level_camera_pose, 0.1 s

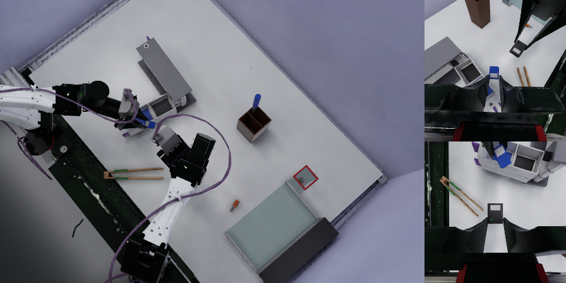R -123 1230 250, -51 69 51, 71 0 71, 36. L -219 1211 353, 89 42 -19, -17 -8 -98, 23. Camera 1356, 0 97 23, 100 0 0
R469808312449569551571500571036 L445803338589542481483492402023

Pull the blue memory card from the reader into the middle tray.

R469808312449569551571500571023 L442805343586552505510492401011
